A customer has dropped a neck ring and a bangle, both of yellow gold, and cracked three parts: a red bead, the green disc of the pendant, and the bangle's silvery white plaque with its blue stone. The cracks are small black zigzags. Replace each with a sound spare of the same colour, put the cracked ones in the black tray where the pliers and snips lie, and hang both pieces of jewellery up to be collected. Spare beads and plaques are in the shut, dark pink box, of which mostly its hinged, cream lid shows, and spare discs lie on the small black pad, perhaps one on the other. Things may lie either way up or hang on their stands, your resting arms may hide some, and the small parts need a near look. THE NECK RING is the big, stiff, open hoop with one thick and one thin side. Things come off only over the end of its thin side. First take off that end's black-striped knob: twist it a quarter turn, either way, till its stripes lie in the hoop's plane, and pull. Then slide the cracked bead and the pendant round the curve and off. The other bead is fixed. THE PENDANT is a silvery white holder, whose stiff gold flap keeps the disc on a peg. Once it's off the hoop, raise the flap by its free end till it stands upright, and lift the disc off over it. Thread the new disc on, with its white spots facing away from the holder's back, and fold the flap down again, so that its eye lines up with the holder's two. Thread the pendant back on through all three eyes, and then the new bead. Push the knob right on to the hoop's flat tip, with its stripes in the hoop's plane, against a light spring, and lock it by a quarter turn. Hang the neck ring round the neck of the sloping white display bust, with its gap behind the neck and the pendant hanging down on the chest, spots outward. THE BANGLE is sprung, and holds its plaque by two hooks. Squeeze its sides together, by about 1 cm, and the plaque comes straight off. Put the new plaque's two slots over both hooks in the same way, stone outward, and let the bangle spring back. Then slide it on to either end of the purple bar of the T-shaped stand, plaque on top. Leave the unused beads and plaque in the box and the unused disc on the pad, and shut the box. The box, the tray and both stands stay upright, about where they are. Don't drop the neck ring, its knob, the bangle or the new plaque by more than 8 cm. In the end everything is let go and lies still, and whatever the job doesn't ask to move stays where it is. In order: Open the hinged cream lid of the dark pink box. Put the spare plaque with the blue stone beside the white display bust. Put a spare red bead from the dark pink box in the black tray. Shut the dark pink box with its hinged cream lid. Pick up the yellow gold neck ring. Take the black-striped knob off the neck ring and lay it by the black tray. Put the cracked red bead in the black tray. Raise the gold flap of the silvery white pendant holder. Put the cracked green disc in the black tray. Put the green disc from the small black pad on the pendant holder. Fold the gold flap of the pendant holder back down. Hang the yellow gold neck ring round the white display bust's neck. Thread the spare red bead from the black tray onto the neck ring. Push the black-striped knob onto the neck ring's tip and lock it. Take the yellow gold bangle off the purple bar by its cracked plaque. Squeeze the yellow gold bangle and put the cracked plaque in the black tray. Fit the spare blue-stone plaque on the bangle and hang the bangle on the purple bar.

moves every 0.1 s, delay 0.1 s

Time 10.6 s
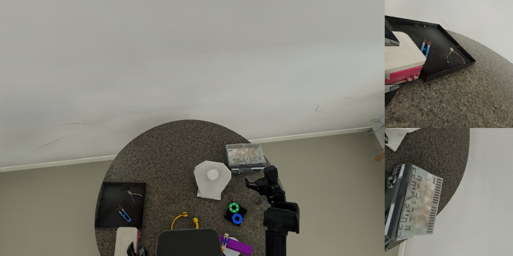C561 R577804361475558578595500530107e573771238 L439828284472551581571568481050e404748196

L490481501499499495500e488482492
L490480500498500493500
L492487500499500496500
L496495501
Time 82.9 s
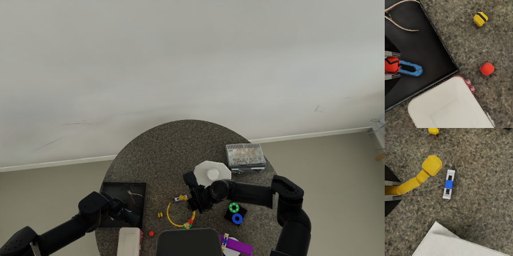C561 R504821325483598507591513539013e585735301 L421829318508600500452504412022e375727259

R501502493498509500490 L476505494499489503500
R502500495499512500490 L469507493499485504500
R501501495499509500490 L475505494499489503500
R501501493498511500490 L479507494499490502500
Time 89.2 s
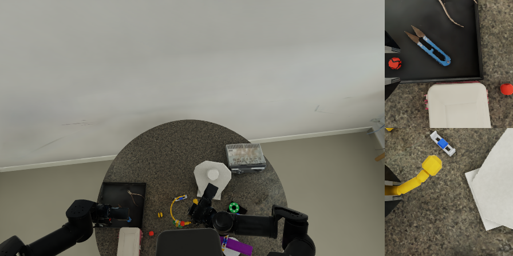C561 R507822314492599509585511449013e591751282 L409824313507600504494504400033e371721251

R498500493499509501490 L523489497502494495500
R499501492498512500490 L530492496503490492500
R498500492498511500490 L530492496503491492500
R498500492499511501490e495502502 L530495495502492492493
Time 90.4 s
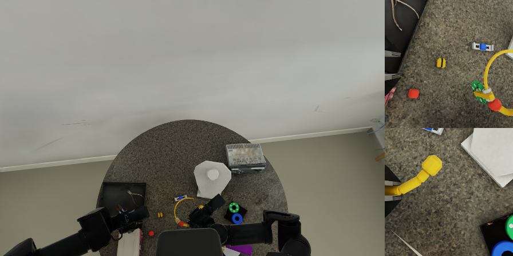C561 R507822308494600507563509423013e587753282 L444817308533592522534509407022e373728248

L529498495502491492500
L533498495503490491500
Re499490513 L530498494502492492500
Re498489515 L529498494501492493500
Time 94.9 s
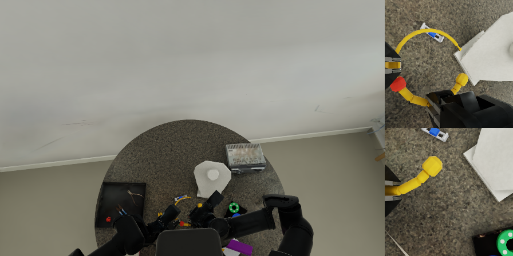C561 R508822310492599508574511434013e589741294 L484819309542582538568499427009e398759244

R508501509502481500490 L496499504503504501492
R507501509502481500490 L497498503503505502492
R506501510502481500490 L497498505503505502492
R505501510502481499490 L498498504503505501492
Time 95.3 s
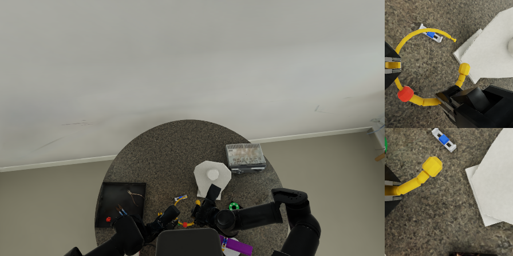C561 R510822314489599508589514457013e593735296 L483819309543582538564502423009e396757246

R505501511502481499490e503490504 L496498505503504501492
R503501511502480500490e502491504 L497498504503504502492
R502501512502481501490 L498497504502505502492
R501500513502481500490 L498497504502505502492
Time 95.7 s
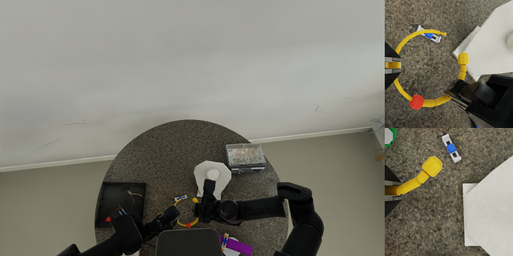C561 R511822317487599508598514484013e594730299 L482819310544582537559505419009e393755248

R500500511502481500490 L497497505503505502492
R499500512502481500490 L498497504502505502492
R499500512502481500490 L498497504501505503492
R497500512503481500490 L498496504502505503492
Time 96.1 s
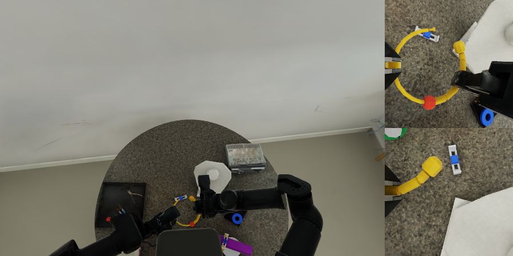C561 R511823321484599506598515512013e592726303 L481819311544582535552508415009e392753251

R496499512503481500490e488494509 L499496504502504502492
R496500511502480500490e487495509 L499496504501504502492
R494499511502481501490 L499496504501505503492
R493498511502481501490 L498496505501505503492
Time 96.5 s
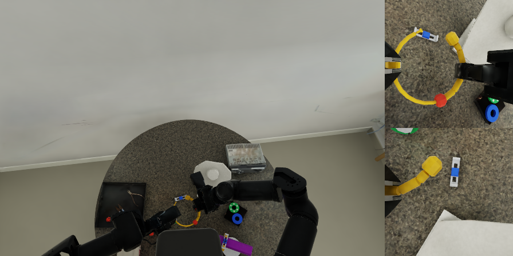C561 R510823325482598505591515540013e587722307 L480818312543584533546511412009e391752255

R493499509502481500490 L499496504500505503492
R492499509502481500490 L498496505501504503492
R492499509502481500490 L499496505501504502492
R491498509502481500490 L500497503500505502492
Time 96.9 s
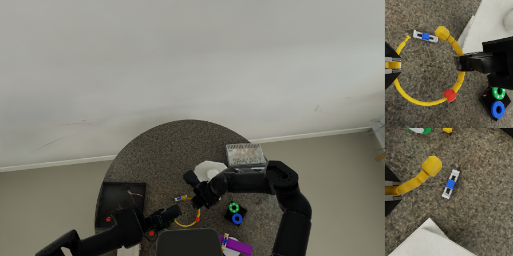C561 R507822329480598502576514563013e580719311 L480817313542586530540512409009e391750259

R490498507501481500490 L498496505500505503492
R489498506501481500490 L498496505499505503492
R490498506502483500490e485498504 L498497507499506502492
R491499505502484500490e488500503 L498497509499507502492
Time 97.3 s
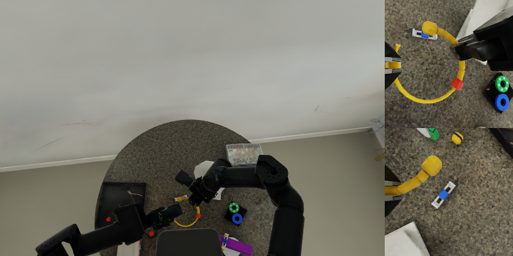C561 R504822331480598499556512582013e573716314 L479816313541588525532512406009e391748264

R492499502500492501490 L496497513500506502492
R496499501 L496497516500505502492
R498499501 L497497515500505501492
R498499501 L498498509
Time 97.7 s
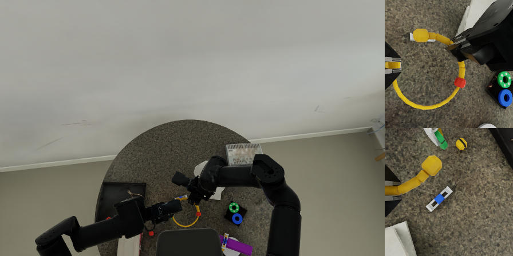C561 R502822332480598498547511588013e570716315 L478815318541589520524511403009e391745269

R498499501 L498498508
R498499501 L498499507
R498499501 L498499509
L499499507
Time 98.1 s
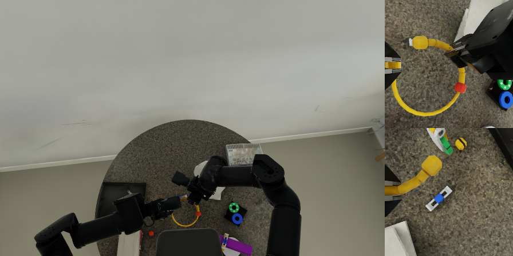C561 R502822332480598498547511588013e570716315 L477815321541589519522511403009e391743271

L499498507
L499499507
L499499505
hold
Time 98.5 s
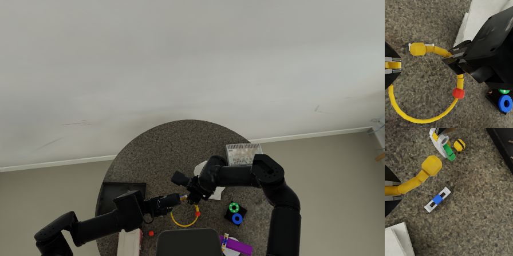C561 R502822332480598497547512588013e570716315 L477814323541589520522511403009e391743272

hold
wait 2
R512508494500500497490 L493499499
R523516487500500494490 L486499499
R525518482499500494490 L483499500
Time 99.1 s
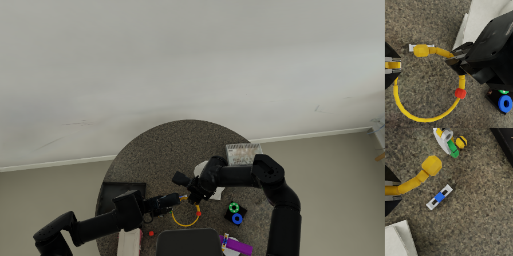C561 R504823332482598499547510588013e570716314 L476814323542589520522511403009e390742272

R525519481498500494490 L493490498499502498492
R527519482498500493490 L502481497498504497492
R525518482498499493490 L504479499499503497492
R521516484499499495490e507512494 L508474499499504497492
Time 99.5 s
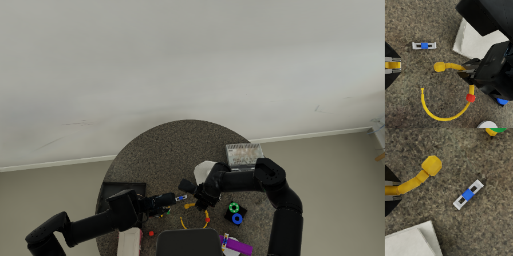C561 R514830326491600497548507587013e573719313 L474810322545588516519508402009e387738271

R519516486499500495490e507513494 L512470497498506496492
R515514487498501496490 L513470500499505496492
R508512492 L511473500499504496492
R506511496 L511476499499504497492
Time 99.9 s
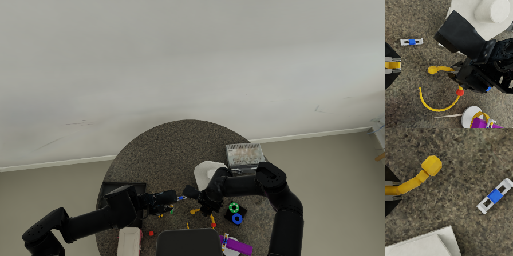C561 R521836322497600497548505587013e575723311 L479799320550586509512504401009e386736273

R504511496 L510479500499504497492
R502509496 L508483500499503497492
R501507496 L506486500
R501505497 L504491500500501499492
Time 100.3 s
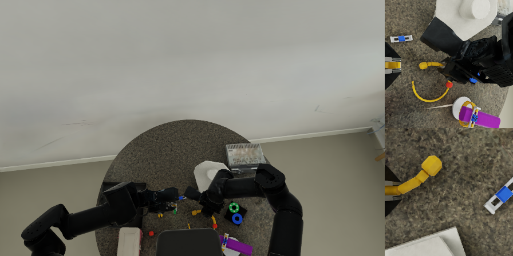C561 R522839321497600497549504587013e575725310 L482792319553584505507501400009e386734275

R501505498 L504492500
R500506498 L503493500500501499492
R499507497 L504492500500502499492
R499507497 L503493501499502499492
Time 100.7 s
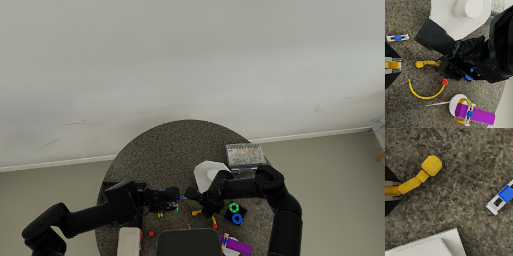C561 R522841321497600497549504587013e574726310 L484789319554584504506501400009e387734276

R500506498 L503493500e502503500
R500506498 L503494500500501499492e502503499
R500505498 L503496499
R500503498 L501498500
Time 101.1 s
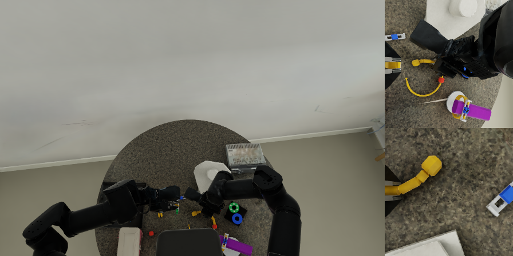C561 R522843321497600496549505587013e573727310 L485787319555583502503500400009e388734277

R500502497
R500502497500500499518
R500502497500500499518
R501501498499499499516
